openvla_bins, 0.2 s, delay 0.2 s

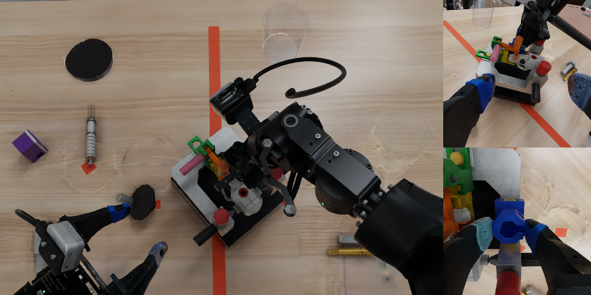R 45 11 762, -16 11 98, 77 -61 20, 30. L -98 101 649, 75 -57 35, 66 56 -50, 69. Camera 816, 0 -30 -95

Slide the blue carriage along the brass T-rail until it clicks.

130 130 127 128 128 128 0 128 128 128 128 128 128 188
